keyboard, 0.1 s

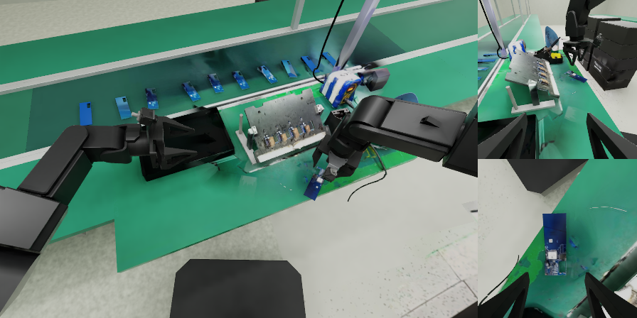R 266 542 277, -7 99 -11, -84 0 55, 61. L -107 435 293, 96 20 19, 19 0 -98, 64. Base. Camera 630, 2 87 49, 100 -3 0

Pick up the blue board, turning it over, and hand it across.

B 4 -4 0.3
